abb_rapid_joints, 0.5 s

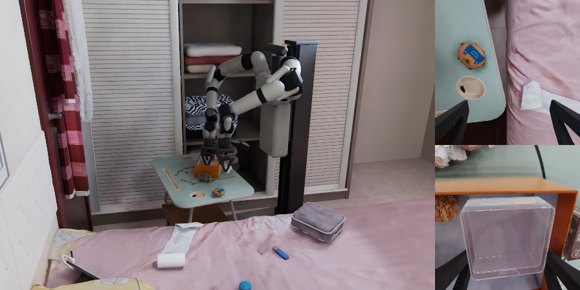R joints -65 46 -100 -109 -33 6 -42, 317 -85 63, 9 14 -99, 48 86 17, 66. L joints -80 59 -89 -96 -56 -55 -32, 356 238 183, 1 0 -100, 14 99 0, 79. Camera 927 1695 851, -33 -88 -34, -94 35 0
T_ROB_R: MoveAbsJ [-65.0,46.2,-100.5,-108.7,-32.5,6.3,-41.5], vmax, fine, tool0;
T_ROB_R: g_MoveTo 66.0;
T_ROB_L: MoveAbsJ [-79.9,58.8,-89.2,-95.6,-56.2,-55.0,-31.7], vmax, fine, tool0;
T_ROB_L: g_MoveTo 79.3;

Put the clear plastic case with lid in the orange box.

T_ROB_R: MoveAbsJ [-60.5,43.4,-100.9,-104.3,-34.4,7.0,-39.6], vmax, fine, tool0;
T_ROB_R: g_MoveTo 26.0;
T_ROB_L: g_MoveTo 79.9;
